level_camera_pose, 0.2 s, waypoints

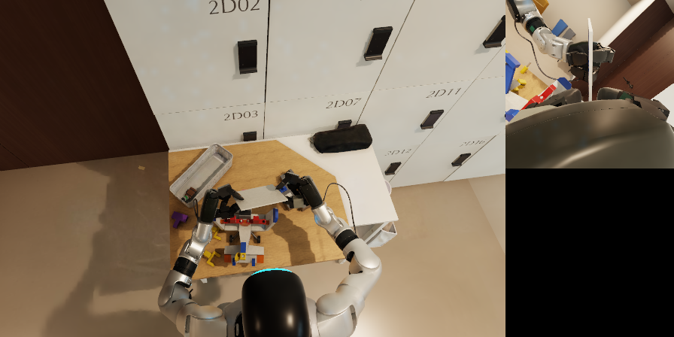R 68 867 384, -99 -1 -14, -9 -71 69, 17, tips -28 71 129, -27 95 124, -56 43 54. L -32 853 355, 99 -1 14, -11 -71 70, 2, tips 5 81 126, 1 87 128, 43 42 58. Camera 1115, 0 88 47, 100 0 0
R517717346401499486491429569017t500500500i500500500m500500500 L492713339599499514489429570002t500500500i500500500m500500500

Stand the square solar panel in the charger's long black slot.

R514716346401500484490428568023i500499500 L492713339599499513490429570000t500499500i500501500
